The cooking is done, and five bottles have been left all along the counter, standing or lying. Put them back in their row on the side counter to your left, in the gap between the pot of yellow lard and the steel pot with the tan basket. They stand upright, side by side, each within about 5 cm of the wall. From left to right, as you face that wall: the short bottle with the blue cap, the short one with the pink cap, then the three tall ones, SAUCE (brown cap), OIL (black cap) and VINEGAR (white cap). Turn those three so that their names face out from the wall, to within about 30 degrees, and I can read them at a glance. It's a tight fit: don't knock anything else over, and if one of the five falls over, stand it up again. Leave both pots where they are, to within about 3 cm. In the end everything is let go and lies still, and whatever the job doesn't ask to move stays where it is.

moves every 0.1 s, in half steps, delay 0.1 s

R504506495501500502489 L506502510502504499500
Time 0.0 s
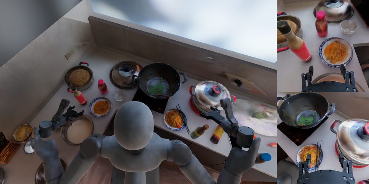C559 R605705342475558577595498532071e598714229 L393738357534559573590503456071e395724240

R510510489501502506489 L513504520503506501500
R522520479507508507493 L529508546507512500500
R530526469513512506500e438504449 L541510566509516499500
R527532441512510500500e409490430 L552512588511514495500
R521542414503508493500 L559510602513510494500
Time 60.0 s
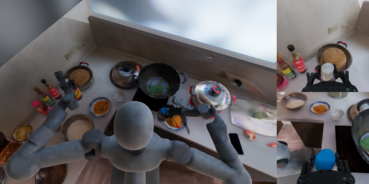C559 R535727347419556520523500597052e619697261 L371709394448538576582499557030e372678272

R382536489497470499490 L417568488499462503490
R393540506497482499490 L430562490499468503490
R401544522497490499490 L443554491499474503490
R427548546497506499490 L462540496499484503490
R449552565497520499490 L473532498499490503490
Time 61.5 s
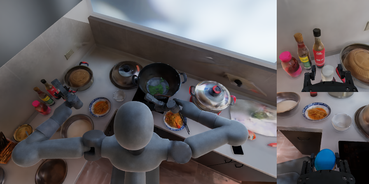C559 R503749366420555524529500596054e617683305 L353729391427537558562499579058e369685284

R503506501499500498516 L500506500
R504506500
R506506501
R507506503
R504504502
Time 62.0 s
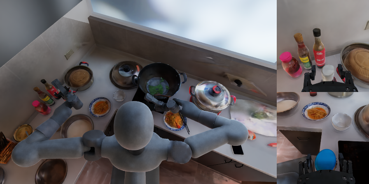C559 R503750366420556524529500596070e617683305 L353729391427537558562500578058e369685283

hold
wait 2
R508492497 L507492493
R516484495 L514486489
R528468492 L522466482501502502500
R536458487501500502500 L526450481502504503500
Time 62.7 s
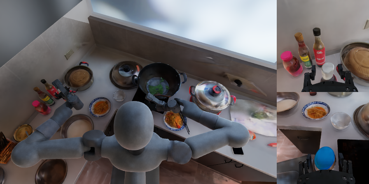C559 R507747364421556523529501596070e619685298 L356727389428538558563501578058e370683282

R545442481502500511500 L506444499502512511500
R552432474502500518500 L488444515501520516500
R558428468503500527500 L465446527501522521500
R559426463505498535500 L450446536505524523500
R573428469509502537500 L445456537504526521500e515466474
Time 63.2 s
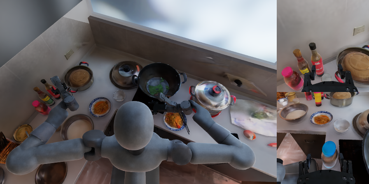C559 R520731355411540521525506597070e621693275 L353713395436526572576510564058e372677275

R587432481511508536500 L443462533503526520500
R603438495516514533500 L446466531503526517500
R612440506518518529500 L450468529504526514500
R601450510516516525500 L455470526503526512500
R586458510515514524500 L457474525504526510500
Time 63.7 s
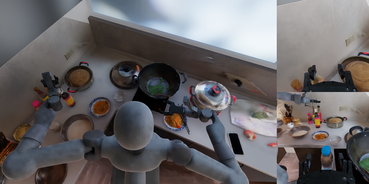C559 R544715353406511533533502594070e616705252 L342705405455515588589520542058e374672271

R556474507509510518500 L464478518503526505500e495516496
R535486504506508513500 L469482515501526502500e493522497
R514492500503502505500 L479480511501528497500
R504498500 L484484505500528496500
L491492496496528493500
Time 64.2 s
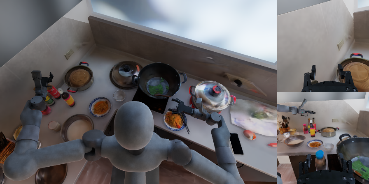C559 R553712354407500538538500593070e614707248 L337701408481515597597520516058e373675271

L496496490493528493500
L501500483492528491500
Re503486501 L505504478490530492500
Re503486501 L510514470487530491500
L511520465486530492500
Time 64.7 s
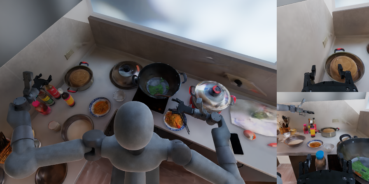C559 R553712354407500537537500593070e614707248 L339704403511526596598512485058e372677273

L515530455484530493500e494516509
L518536449484530493500e495518510
L520540441487532494500
L520548433486532497500
L515550437487526499500
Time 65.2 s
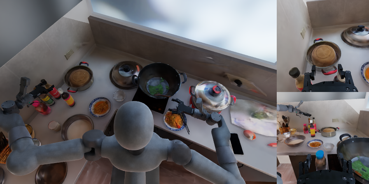C559 R553712354407500537537500593070e614706248 L346714388541537583589503455058e371679276

L512546443488522500500
L508534460493516500500
L506522475496510500500
Re502488499 L503510489
Re502488499
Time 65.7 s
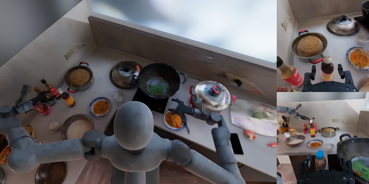C559 R553711354407500537537500593070e615706248 L348722379551543575583500444058e371680277

hold
hold
hold
hold
hold
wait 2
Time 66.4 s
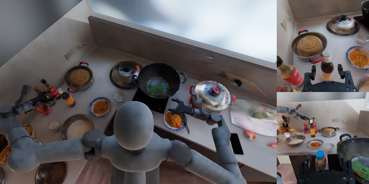C559 R553712354407500537537500593070e615704249 L348722379551543575582500443058e371681277

hold
L508506509
L516510518
L532522539
L541530554
L540528548
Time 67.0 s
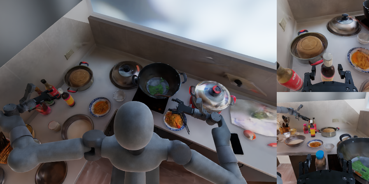C559 R553711354407500537537500593070e615704249 L353726386551543575583500444058e370682279

L531520538
L518512524
L515506517
L505502508500498500460
L502502503500500500460
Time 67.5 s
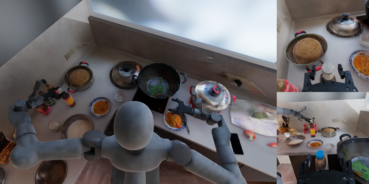C559 R553711354407500537537500593070e615704249 L358729392551543575582500443046e370684281

L500500500500500500460
L498500501500500500471
L498500501500500500471
L498500501500498500471
L500492500
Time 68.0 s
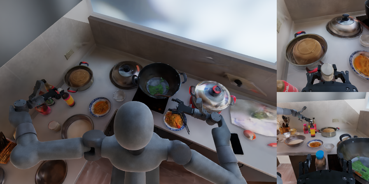C559 R553711354407500537537500593070e615704249 L358729392551543575582500443030e370684281

L500484500
L498462501
L498440501
L499432503507500500490
L499440506507500500490
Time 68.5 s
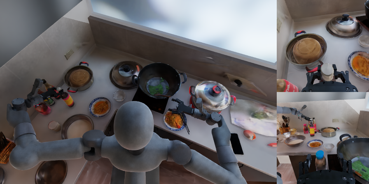C559 R553711354407500537537500593070e615704249 L357723391551544574583499444030e370683280

L500462504
L500474504
L499482503
L499482503
L499482503
L499482503
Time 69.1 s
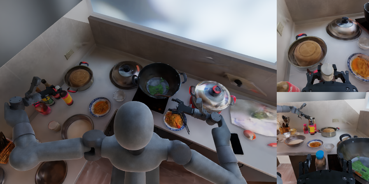C559 R553711354407500537537500593070e615704249 L358720391551544574583499444030e370682280

L499486503
L499492503
L500494500
L500496500
hold
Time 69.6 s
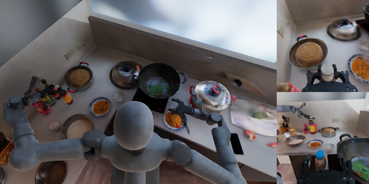C559 R553711354407500537537500593070e615704249 L358718392551543575583500444030e370682279

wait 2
L498488501
L497478502
L492452510500494500490
L488432515500490500490
L486408527503482501490
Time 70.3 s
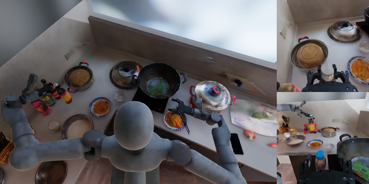C559 R553711354407500537537500593070e615704249 L356710393549543576585499447030e370682279

L486400537503476501490
L492404547501470502490
L494414558501466502490
L497436559501466502490
L497450559501468502490
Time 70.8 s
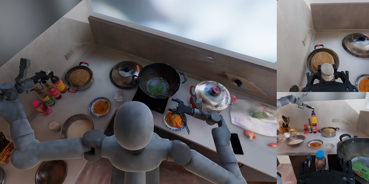C559 R553711354407500537537500593070e615704249 L352687406523543587597500474030e370684283

L491466557500468500490
L487474558502466499490
L477490554501466502490e501582584
L473496552503466501490
L470502547504468500490
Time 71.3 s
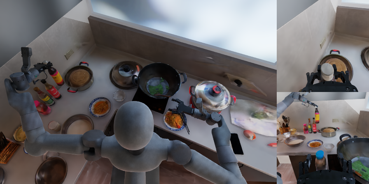C559 R553711354407500537537500593070e615704249 L344684420493544589600500508030e370697297

L467508542504470500490
L461524532501470502490
L460532527501470502490
L462538522501468502490e513524525
L468544520500470500490e512520519
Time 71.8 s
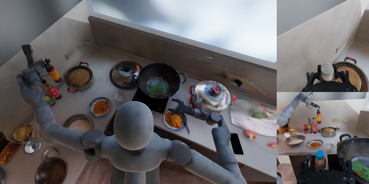C559 R553711354407500537537500593070e615704249 L334690427467542584593499537030e374708311

L472542513498470504490
L478542509499472503490
L486536508501474502490
L490532506501472502490e515520521
L493530504501472502490e514514519
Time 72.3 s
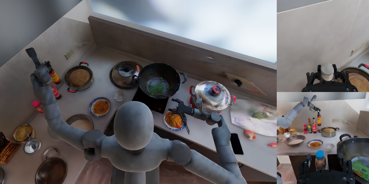C559 R553711354407500537537500593070e615704249 L327701429446543572579498561030e379715318

L494530501498474504490
L497528502499474503490
L498528501499474503490
L500528500499472503490
L501528497499470503490
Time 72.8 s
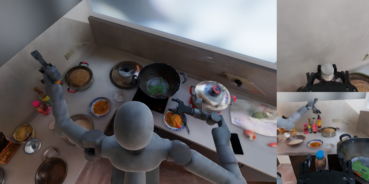C559 R553711354407500537537500593070e615704249 L324709428429543555561499579030e385720325

L506532499499470503490
L505532497499468503490
L507534496499466503490
L508534495499466503490
L510534496498470504490
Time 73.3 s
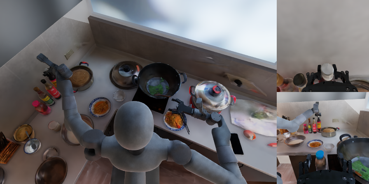C559 R553711354407500537537500593070e615704249 L324720426416544531534499594030e395723335

L508532497498474504490
L506524499499482506490e543504532
L506518501499488506490e539508525
L506520501501494502490
L506514501499496503490
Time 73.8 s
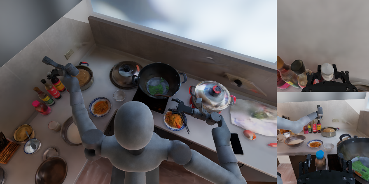C559 R553711354407500537537500593070e615704249 L325729426412544517519499598030e403724341

L502502499
L503500501
L503500501498502504519e518510506
L503500501498502504519e520512506
L506502501498500501516
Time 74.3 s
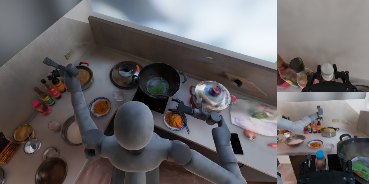C559 R553711354407500537537500593070e615704249 L325729425411543517518498598044e405725342

L504506502
L504502502
L504500502
hold
hold
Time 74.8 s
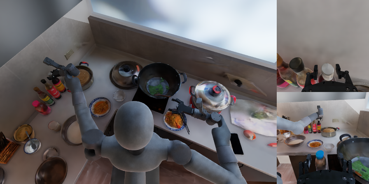C559 R553711354407500537537500593070e615704249 L325729426411543516517499598047e406725343

hold
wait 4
L508494497
L517486497
L538470500501504502500
L553460502501508502500
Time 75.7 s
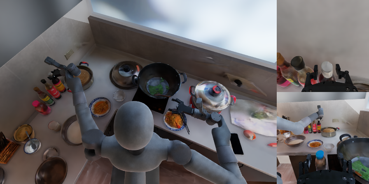C559 R553711354407500537537500593070e615704249 L329726425411542517519501598047e408727342

L565458521501524506522e537538498
L568460538501536509522e538544493
L573476549501544509514
L569472554501550513500
L570478551502552515500
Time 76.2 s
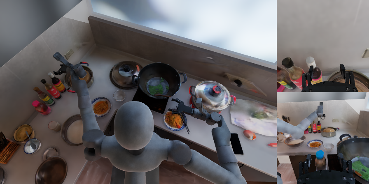C559 R553711354407500537537500593070e615704249 L348717436418534546551504586069e410735338

L570482544502552515500
L573490534503552512500
L575490526505552511500
L582496517504552510500
L585502508504552507500
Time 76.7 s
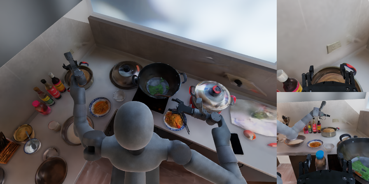C559 R553711354407500537537500593070e615704249 L369714446448525582585508552069e399739325

L591506498503550505500
L592510489502548503500
L597512482501548502500
L599516474501548502500
L601518465500548500500
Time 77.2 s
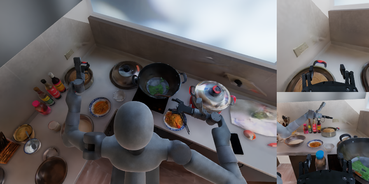C559 R553711354407500537537500593070e615704249 L395717444491522597599508508069e388738311

L602522460497546499500e479494454
L602522453496544500500e483494461
L603522450497544499500
L600522445497544499500
L599526440494544499500
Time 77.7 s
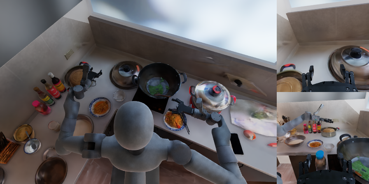C559 R553711354407500537537500593070e615704249 L424723431532525591594507465069e383735300

L597524437494544501500
L598524434496544500500
L598526430496544500500
L595530426494544501500
L592528424495544503500
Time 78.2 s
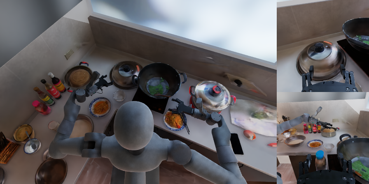C559 R553711354407500537537500593070e615704249 L450730414566529569572504430069e379731296

L591526422497544502500
L588522419497546502500
L586522415497546502500
L584520415498546501500
L581520411498546501500
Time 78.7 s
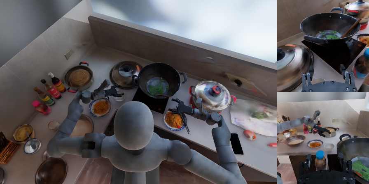C559 R553711354407500537537500593070e615704249 L472737391588532535536502407069e379729299

L577518412498546501500
L576518410498546501500
L559512425498538501500
L546508441500530500500
L533506458500522500500
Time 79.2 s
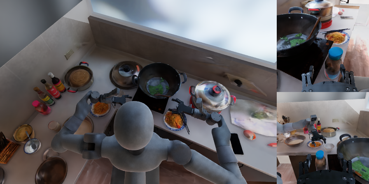C559 R553711354407500537537500593070e615704249 L489742370594534500500500400069e382732306

L525504465500518500500
L513500483502510499500
L505498497
hold
hold
